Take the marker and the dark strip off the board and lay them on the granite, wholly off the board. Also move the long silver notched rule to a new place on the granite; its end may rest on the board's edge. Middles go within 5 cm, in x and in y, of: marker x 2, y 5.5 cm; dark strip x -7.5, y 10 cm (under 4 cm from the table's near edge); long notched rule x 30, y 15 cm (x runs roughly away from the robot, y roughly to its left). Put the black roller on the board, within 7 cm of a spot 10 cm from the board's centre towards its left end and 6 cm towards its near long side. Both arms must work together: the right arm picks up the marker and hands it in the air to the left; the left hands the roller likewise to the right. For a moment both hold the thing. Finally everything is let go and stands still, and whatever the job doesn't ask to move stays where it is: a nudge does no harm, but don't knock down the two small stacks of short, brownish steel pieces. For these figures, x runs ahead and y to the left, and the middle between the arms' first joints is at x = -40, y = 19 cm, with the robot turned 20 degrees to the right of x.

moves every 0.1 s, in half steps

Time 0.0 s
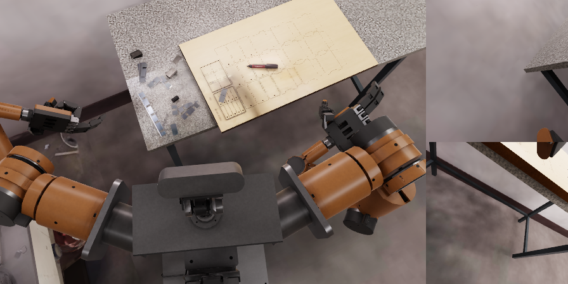C572 R618796394492564577400499491150e631787303 L350794391489535593599501511151e318778311

R482486504499488489460
R461474508499474478460
R457470509498470476460
R459470507498472476460e541484491
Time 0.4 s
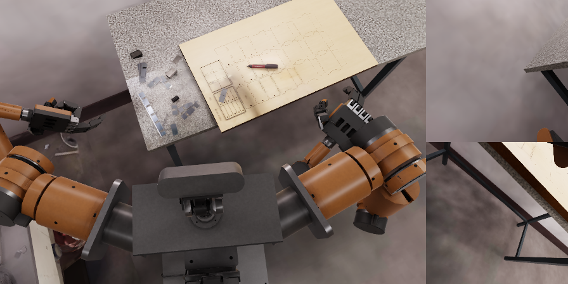C572 R611791396489566574405514473071e638785304 L350794391489535593599501511151e318778311

R458468507498472476472e541482491
R459470507497472478474
R457470509499470478500
R459470507498472476500
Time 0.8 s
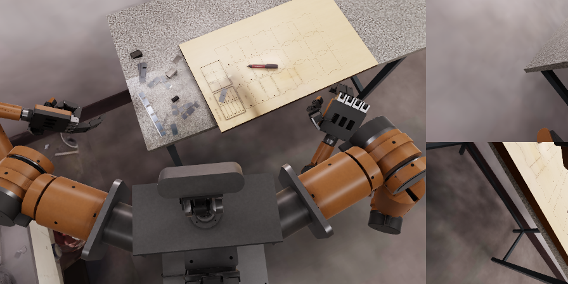C572 R601784397485570570417529453044e648781304 L350794391489535593599501511151e318778311

R459468507498472476500
R457468509498470476500
R457468509498470476500
R459468507500472477500
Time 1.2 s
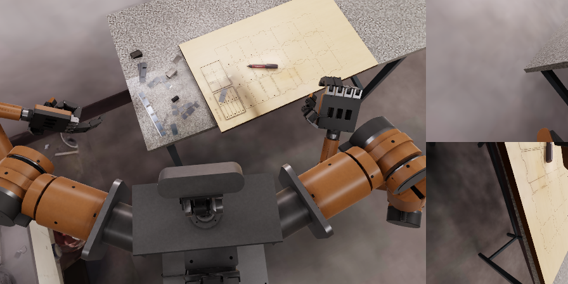C572 R592777399484574565436542436043e659774310 L350794391489535593599501511151e318778311

R459470507500472477500
R459468509498472476500
R459468509498472476500
R457468509498470476500
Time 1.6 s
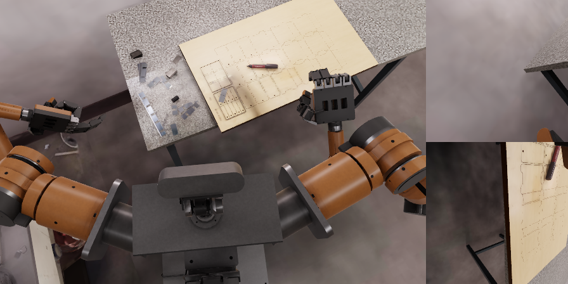C572 R582771401484579560460550423043e669766317 L350794391489535593599501511151e318778311

R459468509498470476500
R459466509499472478500
R477480505500484487500
R496494501
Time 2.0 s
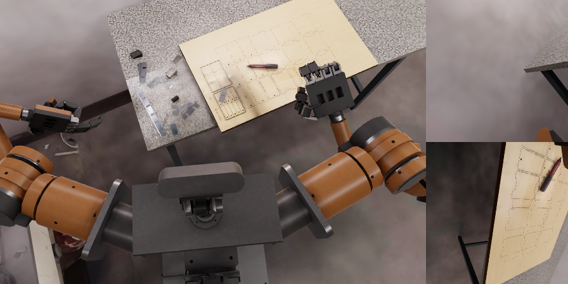C572 R576766402485581557478553418043e676759325 L350794391489535593599501511151e318778311

hold
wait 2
R497504503e497502501
R487518508496498494500e493508508
R471538516493496489500e486516516
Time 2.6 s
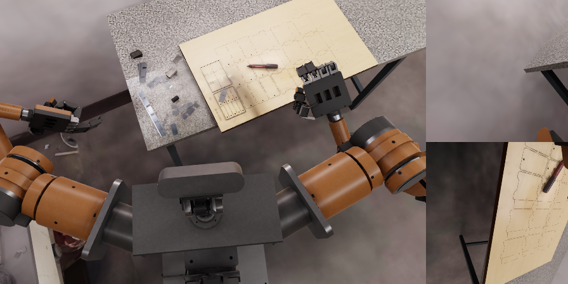C572 R574769403487583555481552417044e675760326 L350794391489535593599501511151e318778311

R457552521491492484500e477524524
R443564525488488479500e472528533
R433572528489486477500e465532541
R421576528488482475500e456534548
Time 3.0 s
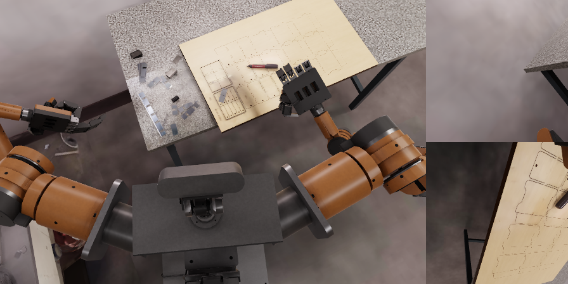C572 R561785409497589546498546411044e668766334 L350794391489535593599501511151e318778311

R411574525488478475500e450532555
R404568522488474475500e445528562
R397560518488470473500e439524568
R392548512492468474500e434518570
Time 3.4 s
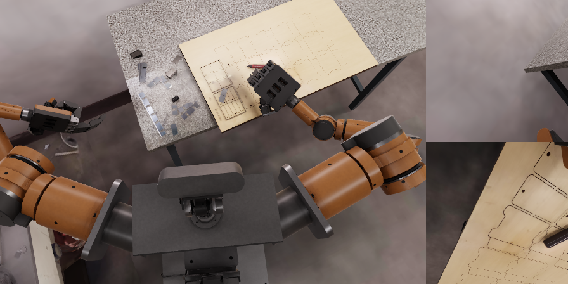C572 R539800412507592538526535410044e656771347 L350794391489535593599501511151e318778311

R394534506493466477500e431510572
R396520501494462479500e432502570
R398504497498460480500e432494570
R405492493501462484500e432486568
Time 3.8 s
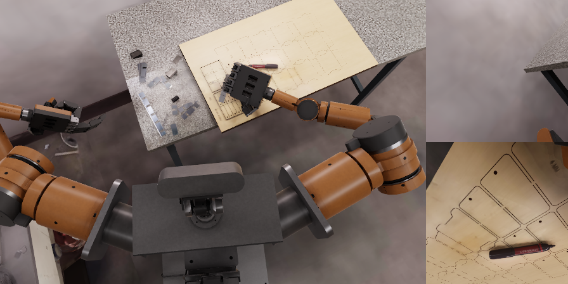C572 R518804412512592538556526421044e642771361 L350794391489535593599501511151e318778311

R413482487500464487500e437480561
R424472489502464488500e441478554
R433468486503468492500e448476548
R446466490506474494500e457474540
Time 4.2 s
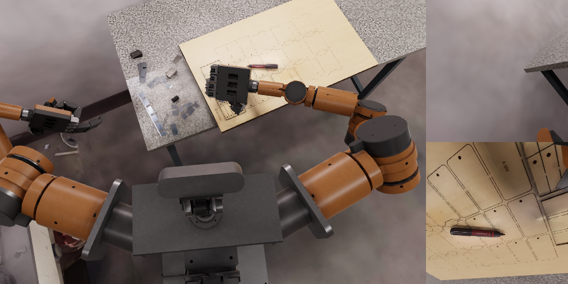C572 R502799408509590542576521438044e630767372 L350794391489535593599501511151e318778311

R457472483501478496500e466478533
R470474494505484498500e476482521
R484486492501490498500e485490512
R494494498e494496504
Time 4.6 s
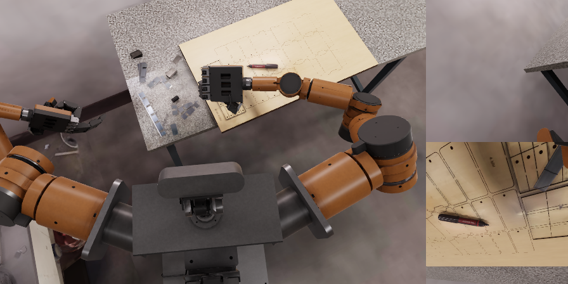C572 R497795406506589544582521447044e625764376 L350794391489535593599501511151e318778311

hold
hold
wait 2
R501504509e498506495
R505520529503500499500e491520484
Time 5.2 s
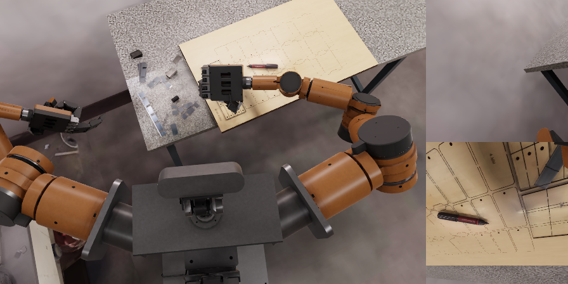C572 R497796409506589545582521447044e624765375 L350794391489535593599501511151e318778311

R512540544e485536470
R518556546e484544461
R518558534e486540461
R513542517495502502500e490526473
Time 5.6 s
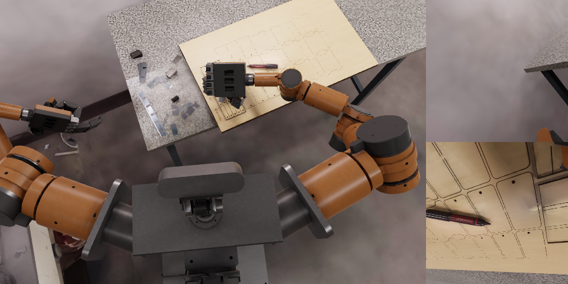C572 R501806417506589546582521447044e622772369 L350794391489535593599501511151e318778311

R504518506e496510488
R502504501
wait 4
R500502500
R500504500
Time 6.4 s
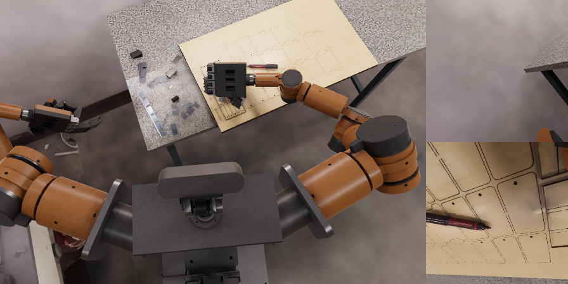C572 R501808417506589545582521447043e621774368 L350794391489535593599501511151e318778311

hold
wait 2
R500498500
R500496500
R500496500
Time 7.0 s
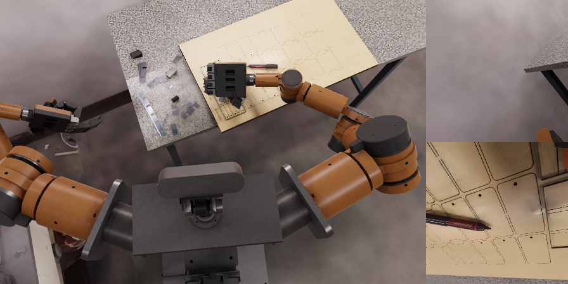C572 R501808417506589544582521447043e621774368 L350794391489535593599501511151e318778311

hold
hold
R498502499
R498506499
R499504497500506500500
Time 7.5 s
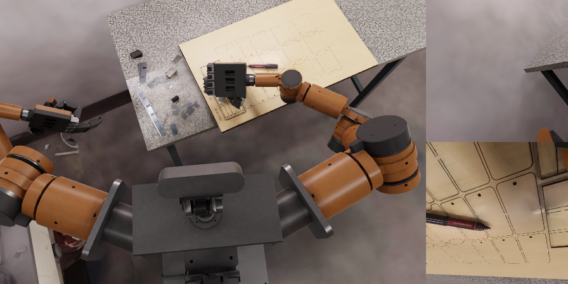C572 R501808417506589545582521447043e621774367 L350794391489535593599501511151e318778311

R499502496497512501500
R498502493497518503500
R497500490496522505500
R496500488497522503500
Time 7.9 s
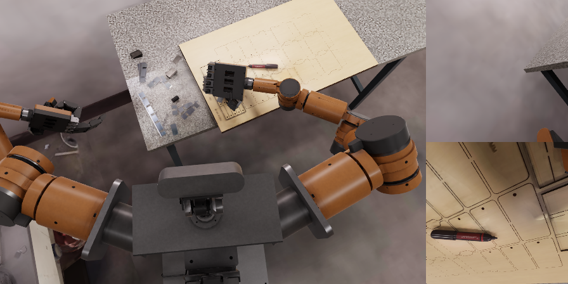C572 R500808416510591541572522434043e622776364 L350794391489535593599501511151e318778311

R498502489499520504500
R499502491501516504500
R497502490497516503500
R498502493497514501500e502492511
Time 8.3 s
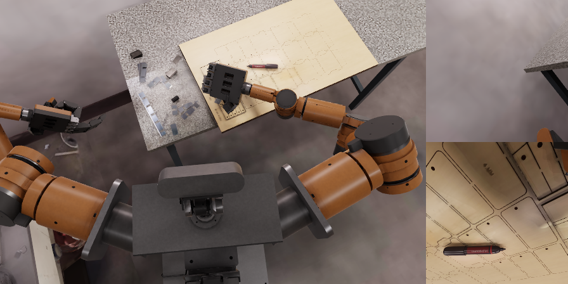C572 R500808415513592538562522425043e623776363 L350794391489535593599501511151e318778311

R500500494500510500500
R498500493499512502500
R498500493499514504500
R498502489499518504500
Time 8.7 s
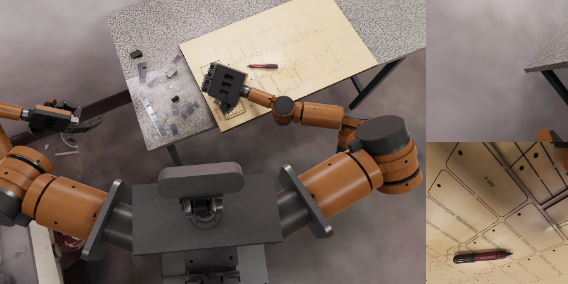C572 R500808414516592536553523418043e622776363 L350794391489535593599501511151e318778311

R498502489499520504500
R494502485498520506500
R495502484498522506500
R495502484499524504500
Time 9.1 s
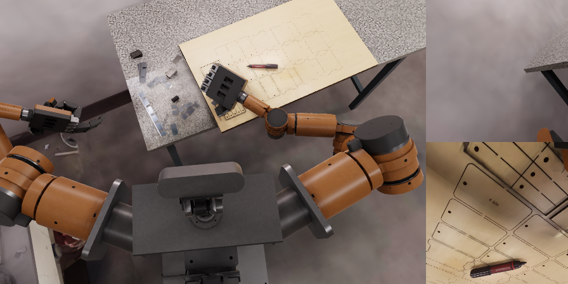C572 R500808412518593533537524410043e616780358 L350794391489535593599501511151e318778311

R495500484498524506500
R495500484498524506500
R495502484500524506500
R494502481500524506500
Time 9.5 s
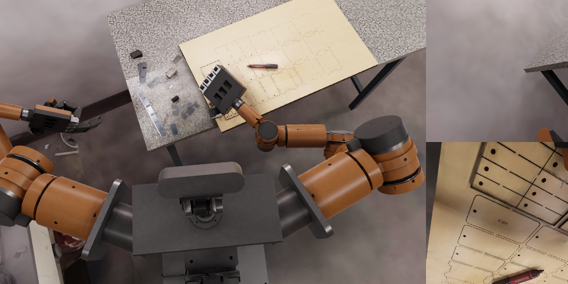C572 R499808409520594529518525405043e608784350 L350794391489535593599501511151e318778311

R496502482499524504500
R495500484501524504500
R495500484500524506500e453496484
R494502481500524506500e451492490
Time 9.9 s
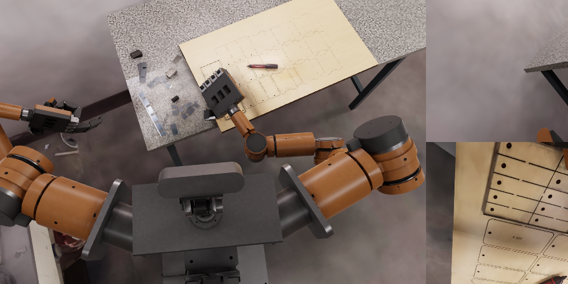C572 R499808406521595525498525403043e598784344 L350794391489535593599501511151e318778311

R493498483502524505500
R494498481502526505500
R494500481502526505500
R494500487501514503500e462484506
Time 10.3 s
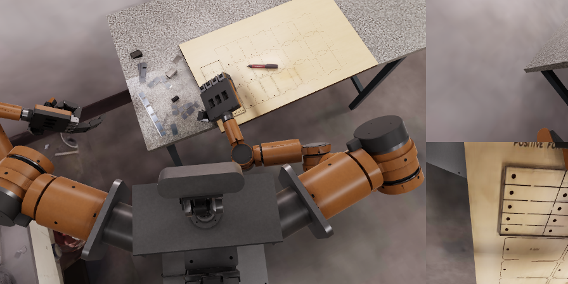C572 R498808403522595522481527406043e587783339 L350794391489535593599501511151e318778311

R493500489501512503500e464480513
R495498490504518501500
R494498485501518503500
R494472492501508503500
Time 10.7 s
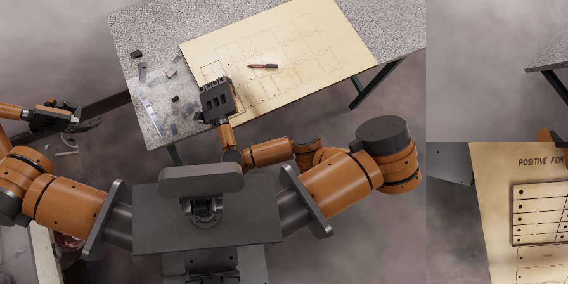C572 R498809400523595520469526409043e578778342 L350794391489535593599501511151e318778311

R496448499
R500468500e492486525
R499492502e494488519
R499496502
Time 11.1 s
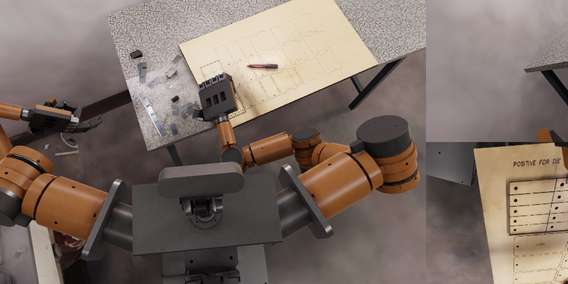C572 R497802400523595520468527409043e577775347 L350794391489535593599501511151e318778311

hold
hold
R501508511
R499514521
R502516524
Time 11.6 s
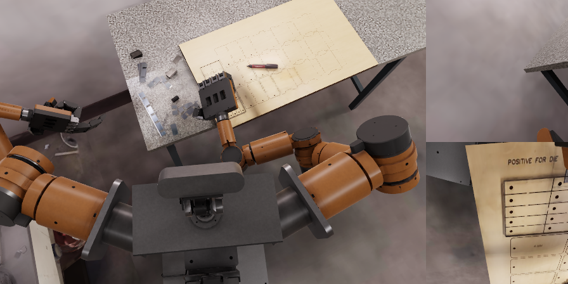C572 R497804403522595520468527409043e577775348 L350794391489535593599501511151e318778311

R503514522e499488523
R502512520e496486524
R501506517
R501510509
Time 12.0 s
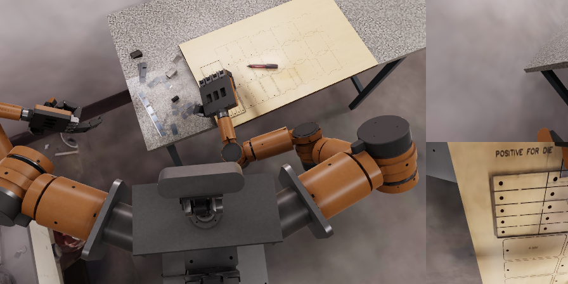C572 R498806406522595520468527409043e577773351 L350794391489535593599501511151e318778311

R501514503
R494510498e487488506
R489502494e482484509
R489496496
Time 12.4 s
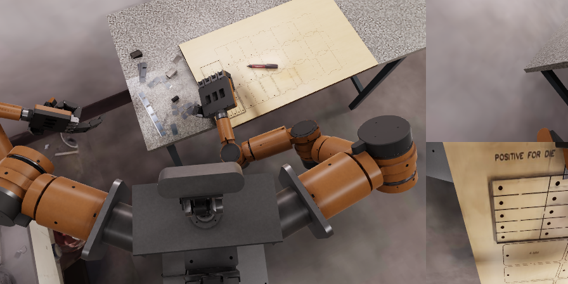C572 R496808406523595520468527409043e576772352 L350794391489535593599501511151e318778311

R491500497
R494476498
R498452499
R498468499e492482518
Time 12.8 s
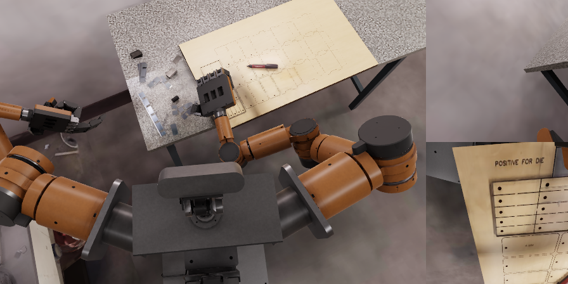C572 R495803405523595520469527409043e575770353 L350794391489535593599501511151e318778311

R498492499e492488512
hold
hold
hold
R497502503501498498500e501500503
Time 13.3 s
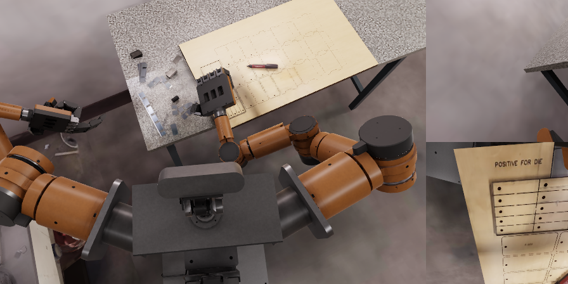C572 R495802405523595521469527409043e575769355 L350794391489535593599501511151e318778311

R486504510500490500500e512500515
R471504516499478502500e528500529
R464506517497468501500e543498542
R464506513497462501500e555494550
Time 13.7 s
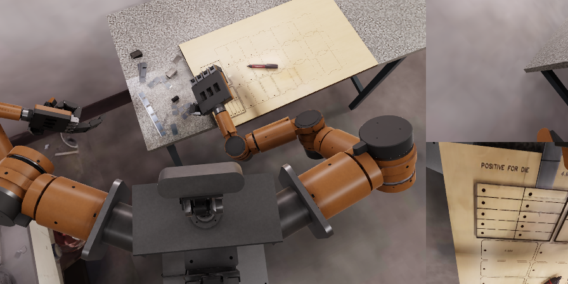C572 R488803408518596523487525404043e581768361 L350794391489535593599501511151e318778311

R468504506496458501500e562492553
R476506496494456498500e569488553
R484504484494456498500e569484551
R494504475495456496500e569480545
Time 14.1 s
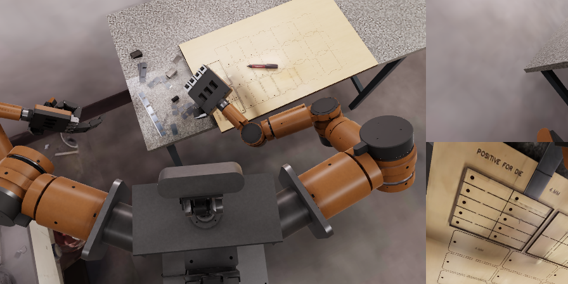C572 R483805404510597523521521404043e595766372 L350794391489535593599501511151e318778311

R506504470496462494500e566480537
R512502470498468495500e554482529
R511502474497476497500e542486521
R509502486499488497500e524490510
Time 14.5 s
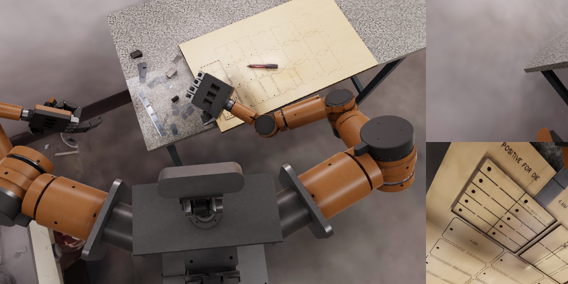C572 R484805398508597523541518411043e605762378 L350794391489535593599501511151e318778311

R506500496e509496505
hold
hold
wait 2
R499512497e499506496
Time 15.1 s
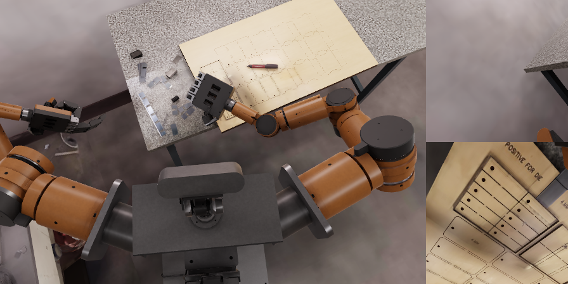C572 R485806398508597523542518411043e606762378 L350794391489535593599501511151e318778311

R498536495e499520483
R498542493e500522481
R501522496e501512490
R501504498
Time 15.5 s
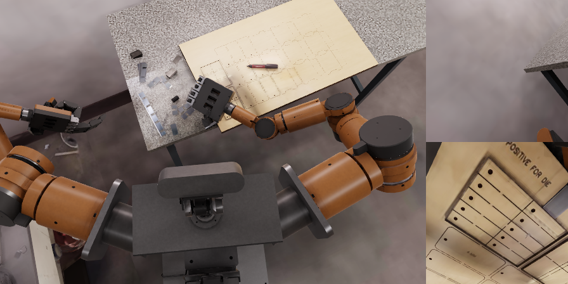C572 R484811397508597523542518411043e606765375 L350794391489535593599501511151e318778311

hold
hold
hold
R499502502498498499493
R501504503498498499493
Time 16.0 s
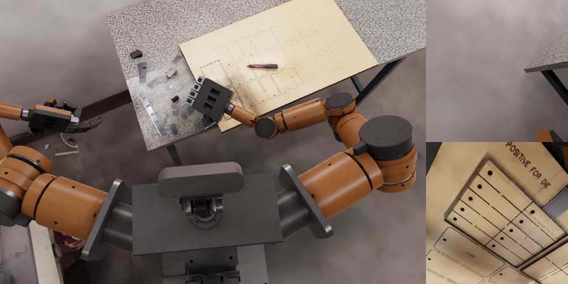C572 R484811397508597522543517411035e606765375 L350794391489535593599501511151e318778311

R501502503500500500493
R500502500500500500494
R500502500500500500489
R500500500500500500492
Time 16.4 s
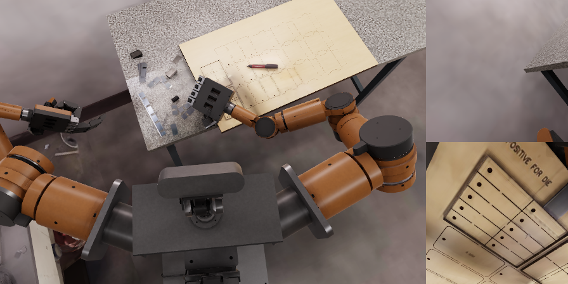C572 R484812397508597523543517411019e606765376 L350794391489535593599501511151e318778311

hold
hold
R500494500
R500488500
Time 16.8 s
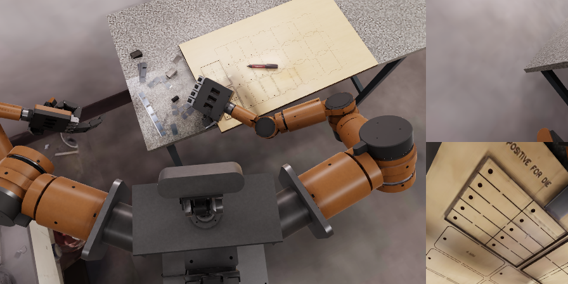C572 R484811397508597522543517411019e606765376 L350794391489535593599501511151e318778311

R500452500
R500420500
R498448499
R498486499
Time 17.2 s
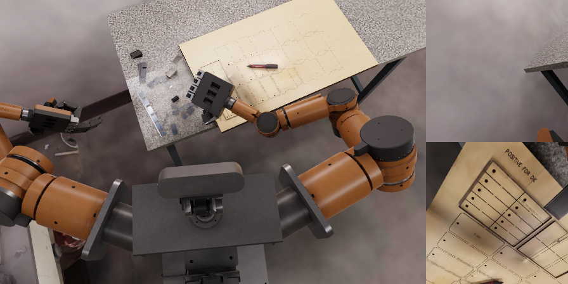C572 R484800397508597523543517411019e606762378 L350794391489535593599501511151e318778311

hold
hold
R490506492e493512489
R469526468496502505500e475538462
R447546438490504509500e458562431
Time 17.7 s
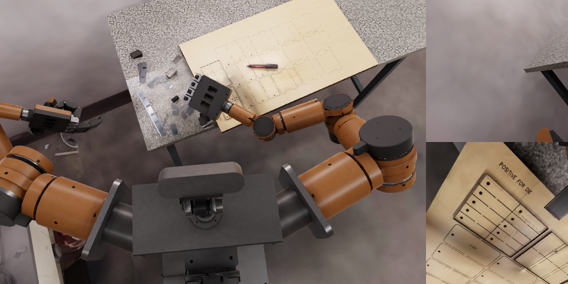C572 R480804393506598521541516410019e603767373 L350794391489535593599501511151e318778311

R444558422487506508500e451568409
R452558422485506507500e457558409
R470540445490504505500e473536436
R489516477e488514473
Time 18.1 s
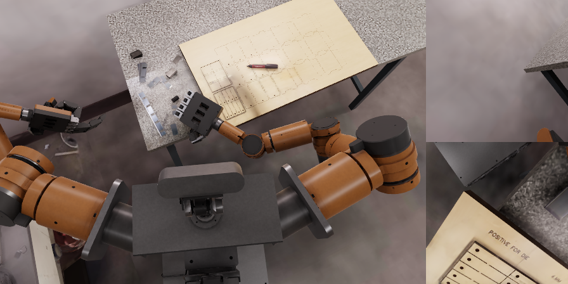C572 R472814380502599513538511408019e595777358 L350794391489535593599501511151e318778311

R498502495
hold
hold
hold
R500506500 L505496504498494499460
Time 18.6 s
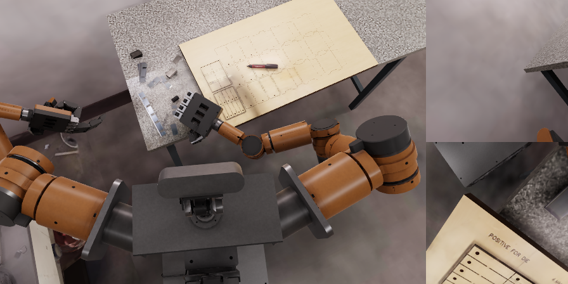C572 R471814380502599513537511408019e595777357 L351794391488535593599501512131e318778311

R502510501 L508492507495486496460
R503504499500500500515 L513486513495484496460e486492493
R501498498500500500515 L516482516495484496460e475484492
R501498498500500500505 L509492505496494499469
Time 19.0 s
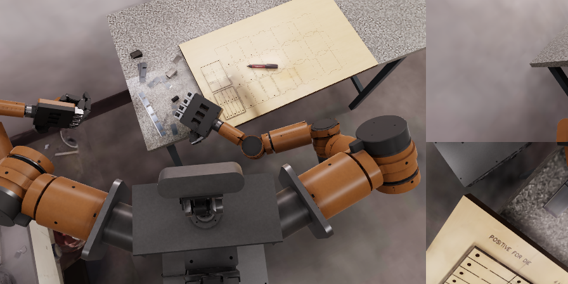C572 R472814379502599513537511408033e595778357 L353792393479539590597499523070e316777310

R501498498 L510490508498494499472
R501496498e496492511 L515486511495488496500
R501496498e497490514 L516484514497488497500e490490505
R500494500 L516484516497490497500e485488506
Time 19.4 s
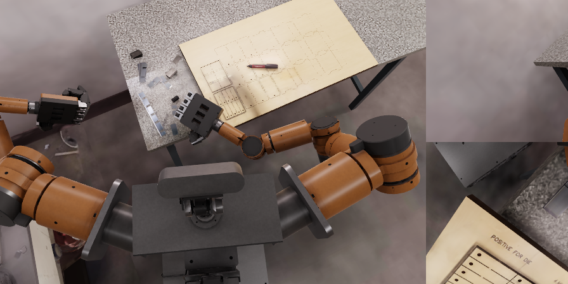C572 R472814379502599513537511408033e595777359 L356789396473543586595498531043e316776312

R500494500 L515486511494492498500
R500492500 L516482514496490499500
R500492500 L518480517498490499500
R500494500 L513486513499494497500
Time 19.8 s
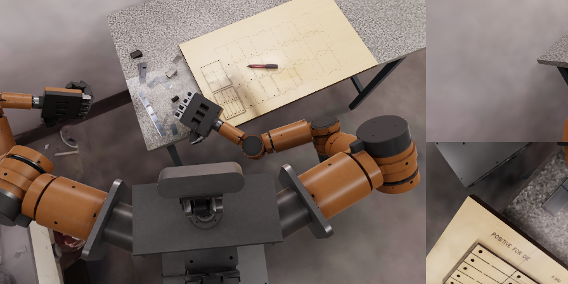C572 R472812379502599513537511408033e595776359 L359786399467546583593498538043e316775315

R502492501500500500515 L513486513499494497500
R502488501500500500515 L514484513496492499500
R501486503e499490515 L516482514498494499500
R503486503e499488516 L518482517499494497500
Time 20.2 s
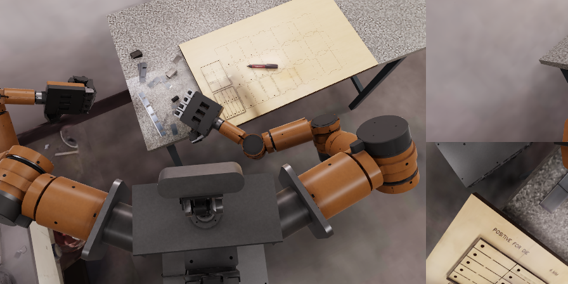C572 R472810379502599512537511408048e595775361 L362782402464548580590497543043e317774319

R503486503 L518482517499492497500
R504486501 L516482516498492499500
R504486501 L516482516496492499500
R501490503 L513486511498494499500
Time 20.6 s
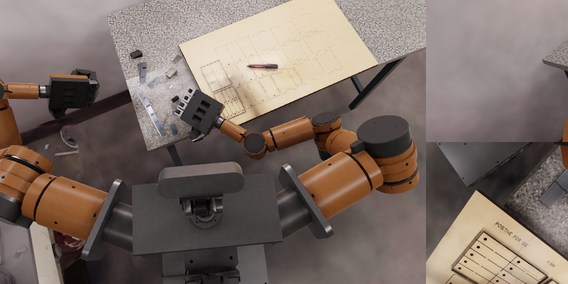C572 R473807380502599513538511408048e595775362 L365779405460550576588497548043e318773324

R504490506 L513486511499494497500
R510486508 L516484514499494497500
R512486508 L518482517498494499500
R511486510 L516482516496492499500
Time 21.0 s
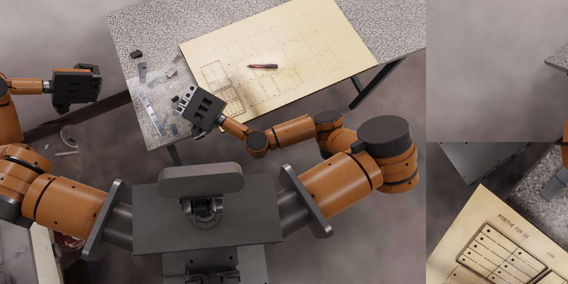C572 R475805381502599513538511408048e597774363 L368776407457552574585497552043e319771328

R511486510 L516480516499492497500
R509486510 L518480517499492497500
R509486510 L518482517496492499500
R508490507 L513486511
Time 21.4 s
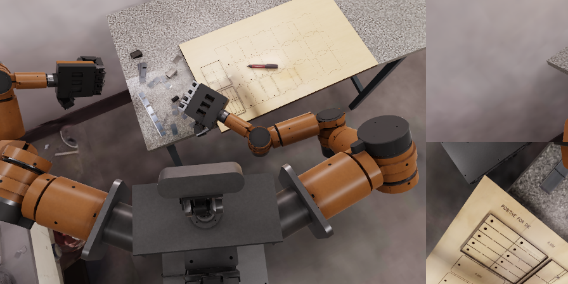C572 R477801383502599513538511408048e599773365 L372772411453555569581497558043e320768333

R510490508 L511486510498496499500
R513488511 L514484513499492497500
R514486513 L518482517499492497500
R514486513 L518482517496492499500
